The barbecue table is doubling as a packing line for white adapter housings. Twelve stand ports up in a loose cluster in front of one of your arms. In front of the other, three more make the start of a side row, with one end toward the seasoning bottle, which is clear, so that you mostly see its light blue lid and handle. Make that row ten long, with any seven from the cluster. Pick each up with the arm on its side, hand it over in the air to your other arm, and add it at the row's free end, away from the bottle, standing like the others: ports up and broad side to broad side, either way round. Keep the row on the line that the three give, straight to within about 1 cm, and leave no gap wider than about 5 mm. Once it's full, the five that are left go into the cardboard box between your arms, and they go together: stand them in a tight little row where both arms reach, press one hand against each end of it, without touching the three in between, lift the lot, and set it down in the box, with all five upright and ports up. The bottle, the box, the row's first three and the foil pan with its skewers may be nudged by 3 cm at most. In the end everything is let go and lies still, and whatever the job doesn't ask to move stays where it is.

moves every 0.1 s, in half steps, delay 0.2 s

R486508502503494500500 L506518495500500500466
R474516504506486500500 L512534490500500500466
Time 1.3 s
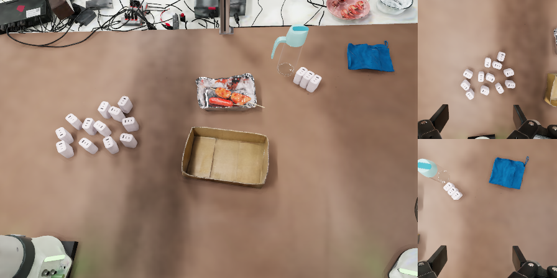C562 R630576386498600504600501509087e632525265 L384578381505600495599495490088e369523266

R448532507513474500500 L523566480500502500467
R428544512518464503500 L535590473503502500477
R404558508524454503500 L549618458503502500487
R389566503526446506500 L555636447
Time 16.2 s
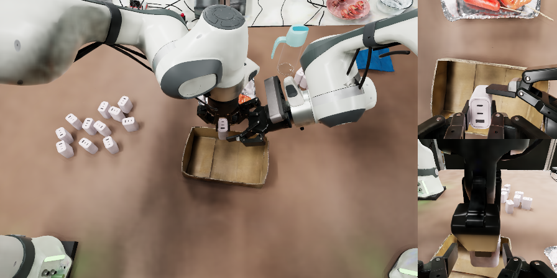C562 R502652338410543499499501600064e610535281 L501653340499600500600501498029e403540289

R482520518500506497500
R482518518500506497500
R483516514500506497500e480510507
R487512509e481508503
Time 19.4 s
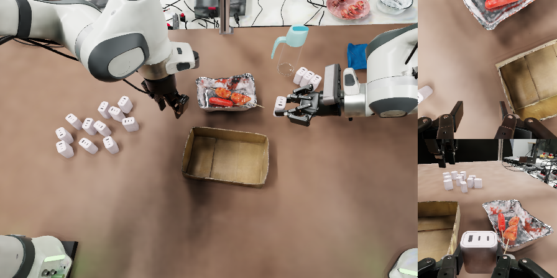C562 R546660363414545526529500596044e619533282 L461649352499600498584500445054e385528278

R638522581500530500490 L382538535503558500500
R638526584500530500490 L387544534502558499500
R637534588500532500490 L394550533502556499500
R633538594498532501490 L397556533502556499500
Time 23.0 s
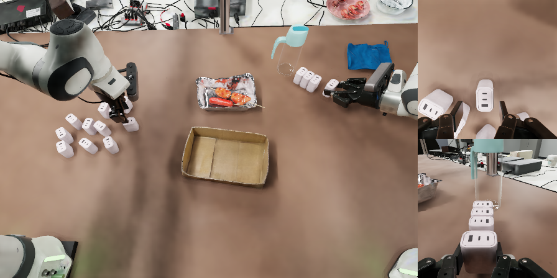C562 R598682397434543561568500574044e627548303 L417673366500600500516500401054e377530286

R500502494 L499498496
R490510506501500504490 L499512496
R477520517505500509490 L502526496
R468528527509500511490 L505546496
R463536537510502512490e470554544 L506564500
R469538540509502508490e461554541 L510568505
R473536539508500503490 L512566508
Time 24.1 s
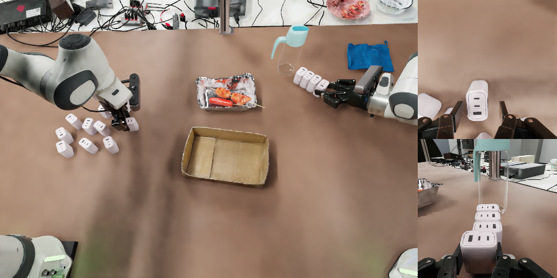C562 R591685400431538561567502574044e622553307 L416683363499600498514498401054e377533292

R502514517 L516508515506494498500
R498514513 L514510517506494498500
R499514511 L512510514
R503510510e466520506 L509510508
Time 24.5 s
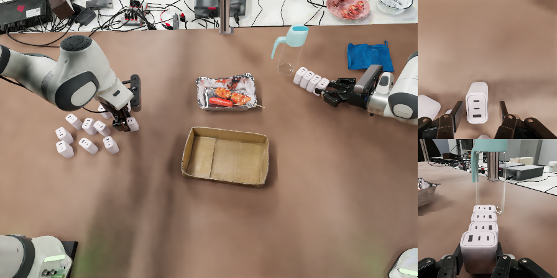C562 R592685401432538563567500574044e618555307 L416683364499600499515499401054e377534293

R505504509e463516503 L505508506
R501502504 L503504503
R494500502500500500520 L500500503500500500460
R494500500500500500520 L500498500500500500460
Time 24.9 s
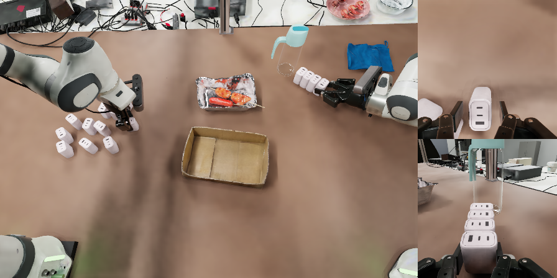C562 R593687403432537563568500573044e615557309 L418685365500600500517500401054e378535294

R502500499500500500520e476506497 L499498498500500500460
R504498499500500500514e479504497 L499498498500500500460
R503500497500500500505 L499498498500500500467
R499500496 L499498498500500500471
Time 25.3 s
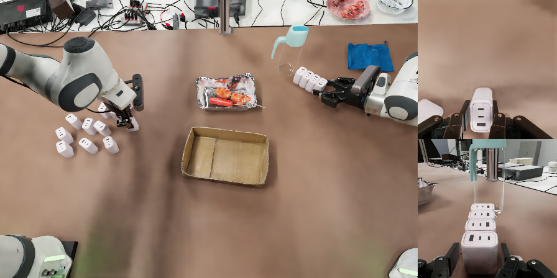C562 R592687403432537563568500574061e612558308 L418685366500600500517500401031e378535295

R502482493 L499480498500500500471
R508466493e482480479 L499464498500500500471
R508444491e481464466 L497440497
R507428486 L498420494
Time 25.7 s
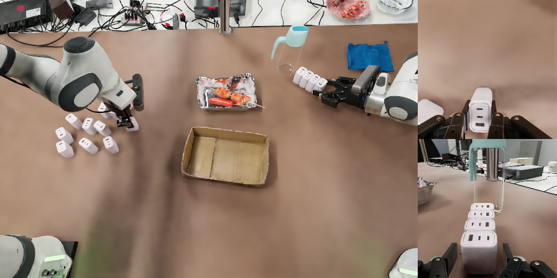C562 R592686403431537563568500574064e610558308 L418685366500600500517500401029e378534294

R503406479498496501500 L497404487496496501490
R505388472498492501500 L496396483496492501490
R479374463497484500500 L520392475496478501490
R452368459497478497500 L544394465494464500490
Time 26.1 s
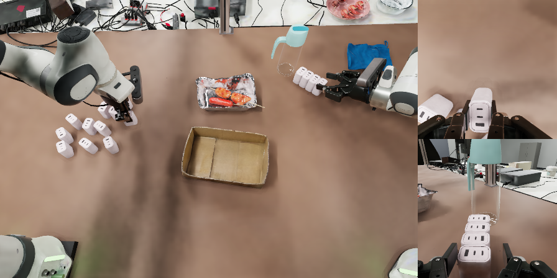C562 R593678404431536563567500574064e607555304 L419676367500600502520502402029e378532289

R408396439496474495500 L583410452494448500490
R378428423496470493500 L614426442494440500490
R369460396495470491500 L635448437493436501490
R372480378495468491500 L644464434493434501490
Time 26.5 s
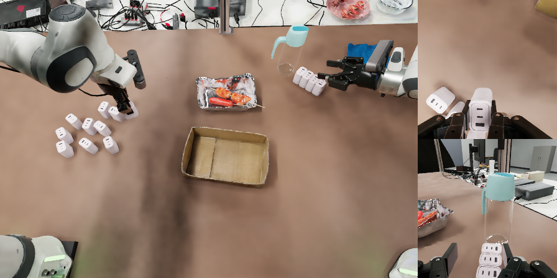C562 R585661402424535555559500581064e610545295 L426662365500600503538502407029e378528280

R381486368495468491500 L645476439493432501490
R391486364498468491500 L643484446493430501490
R397482362499468490500 L643490451493430501490
R401480361502468490500 L641494455493432501490
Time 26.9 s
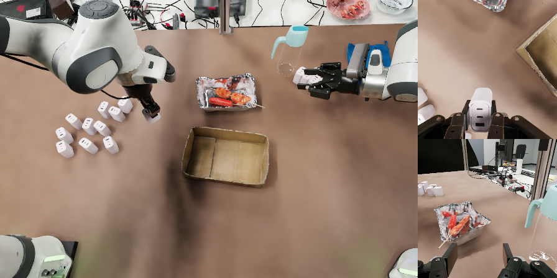C562 R566659389418537543547501588064e607540288 L446656357500600503563502422029e382527277

R402478358504466489500 L642496457493432501490
R403478356506466489500 L645496457493432501490
R404480358506466489500 L644494458493432504490
R406480360508466491500 L642494460493434504490
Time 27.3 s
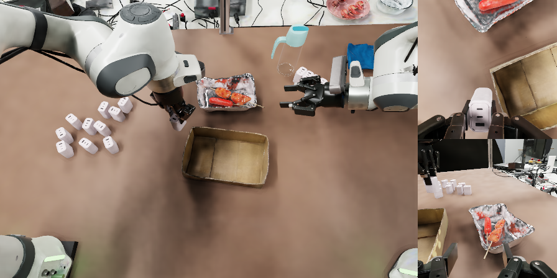C562 R545658368412539527531504595064e606536281 L470654349501600502588500453029e389530280

R404482366508466491500 L627494467494442502490
R403482375508466491500 L613496475494448502490
R406486409508470491500 L585498485495464504490
R411488439508474491500 L566498491495476504490
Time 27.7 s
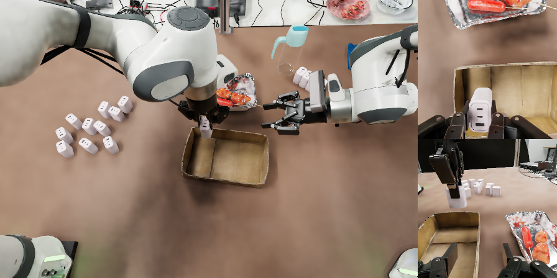C562 R528657349409541512515504599064e605533274 L491653342502600501599498484029e397535284

R427490473508482491500 L538498499495486504490
R441494495506490492500 L518498503497492505490
R466500506505494493500 L504498505497496505490
R484506509503496492500 L498496504
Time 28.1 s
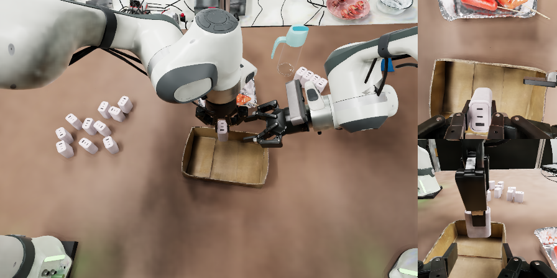C562 R515655339409541503505503600064e603533271 L501653339502600501600498496029e403538287

R495508510503498492500 L498496501
R498508507503498492500 L499496498
R500504506505498493500 L500496500
R500504506503498495500
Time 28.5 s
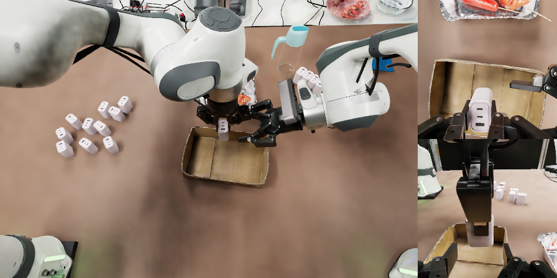C562 R511654339409541502503502600064e601534272 L501653340501600500600499498029e403539288

R500502503503498495500
hold
hold
hold
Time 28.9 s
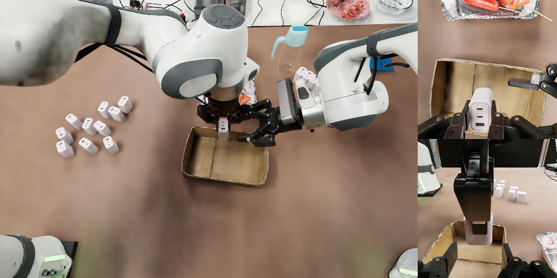C562 R510655339410543502503501600064e601534272 L501653340500600499600500498029e404540288

R504498502
R503498500
hold
R500496497
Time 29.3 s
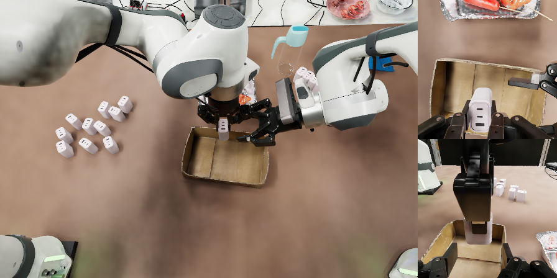C562 R511655340410544502502500600064e601534272 L501653340500600499600500498029e404540288

R500496497
R500496497
R500496497
R500496497
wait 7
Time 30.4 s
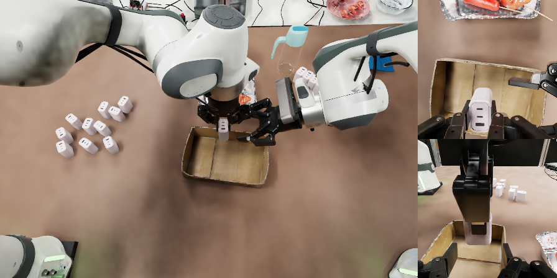C562 R510655340410544502502500600064e601534272 L501653340500600499600500498029e404540288

hold
R489502496
R476500497
R457498500
R440498504
R440498510
R442504513
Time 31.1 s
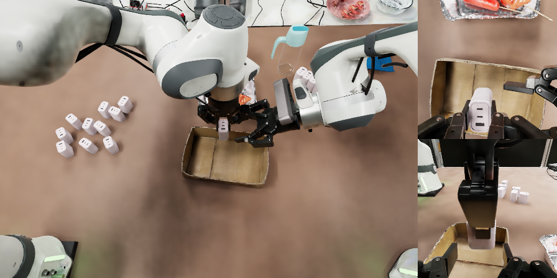C562 R508654338410544500501501600064e601534271 L501653340500600499600500498029e404540288

R457512518
R472518519
R480520520
R486520520
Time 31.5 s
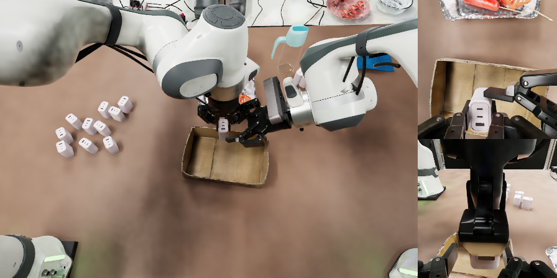C562 R502652337410543499500501600064e600534271 L501653340500600499600500498029e404540288

R484518519
R484516519
R486514515
R489512509
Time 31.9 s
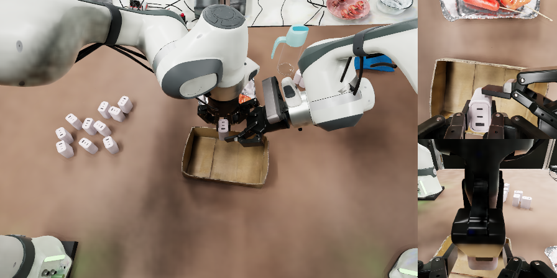C562 R501652338410543500501501600064e599535271 L501653340500600499600500498029e404540288

R494508505502500499460
R498502504500500500460 L499500498
R503498503501500502460
R504496502501500502460
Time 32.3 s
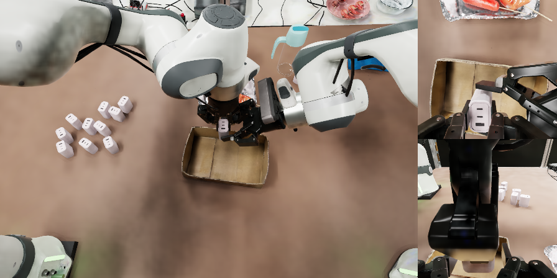C562 R499654339410544501502501600061e597536272 L501653340500600499600500498029e404540288

R505496503501500502460 L502500493
R505496503501500502460 L502500493
R505496503501500502460 L502500493499502498516
R505496503 L502500493499502498516
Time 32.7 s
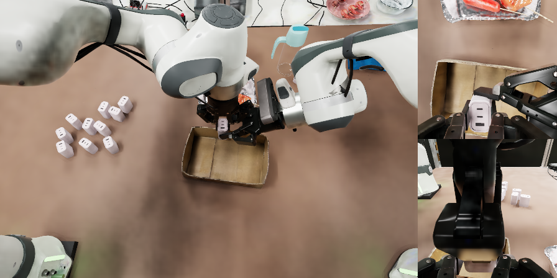C562 R499655339410544501502501600044e596536272 L501653341499600500600501498029e404540288

R505496503 L502500493499502498516
R504496499 L500500494500500500511
R498496491 L499484498
R495496488 L497468503
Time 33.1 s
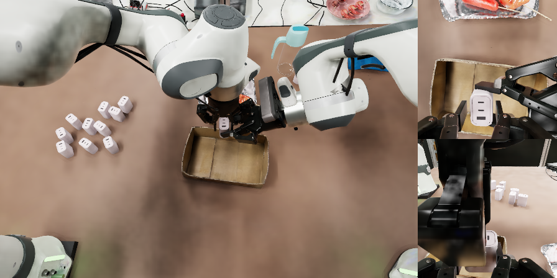C562 R500655341410545502503501600044e596536272 L502653340500600499600500497044e404540288

R495496488 L495448504
R497496490 L494434502
R516496491 L467438505
R536498493 L446448507
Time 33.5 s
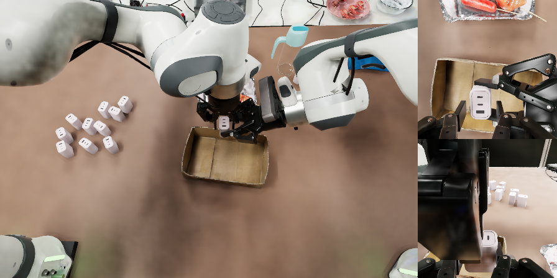C562 R500654341410544502503500600044e597536272 L502649339501600500600499498045e403538286

R571500497 L410474512497494503508
R602496505 L381496512497488503508
R634498527498510501490 L362512511497484503507
R651500544498518501490 L356520510500482500500
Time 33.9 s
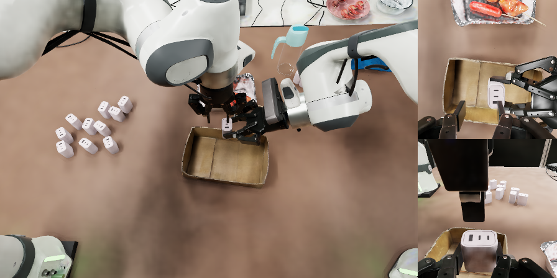C562 R504656340410544502503500600044e598536272 L496641340500600500600500499050e398534282

R659502556498524501490 L354522512502480499500
R658506562498528501490 L353522510503480497500
R655506564498528501490 L353522510503480497500
R654508568498530501490 L356520510506480498500
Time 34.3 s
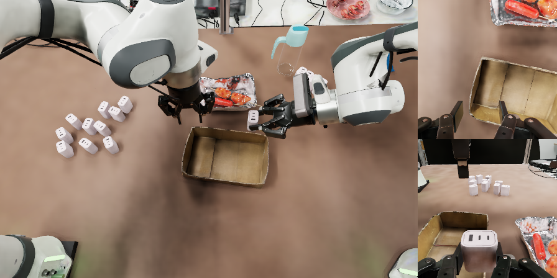C562 R524657349411544512513500599044e604533274 L476644341499600497600501508054e390529276

R651508571500530503490 L357520509506478498500
R649510572500530503490 L360520509506478498500
R649512575500532503490 L360524509503480497500
R650516577500532503490 L362528511503480497500
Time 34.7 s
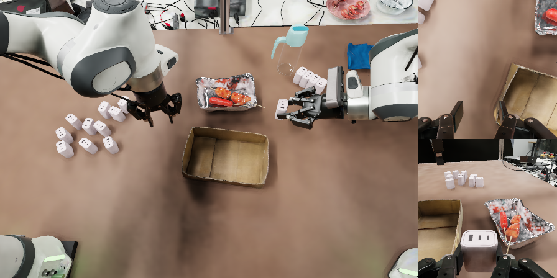C562 R548660360414545526529500596044e610533276 L455648343499600498598502519054e382525268

R649520578500532500490 L367536511503480497500
R648526581500532500490 L370542511506480498500
R647530582500532500490 L379552512506480498500
R647534588500532500490 L383558511504480499500
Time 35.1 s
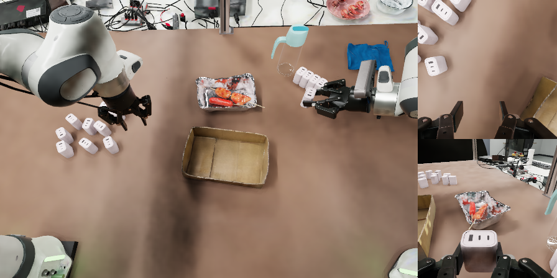C562 R567661371419544539543500590044e614533279 L436652343499600497596502528054e377523262

R641548590500530500490e480550572 L394562512503482497500
R636562591499530498490e474562583 L403564512503482497500
R604586575499522498490 L420560514502486499500
R572604559496516498490 L434560515503488500500
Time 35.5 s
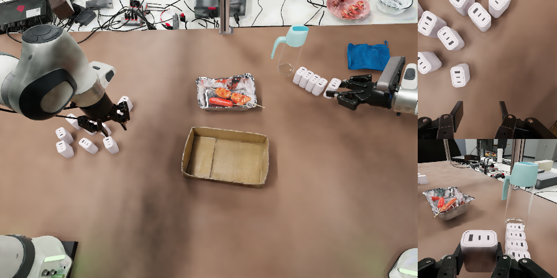C562 R592664383428543555560500580044e616536286 L416662344500600498592501539054e374523261

R537602540496508498490 L452554518503490500500
R515596527 L462548520503492500500
R501568520e465560548 L474534519
R502542517e476540531 L484522519
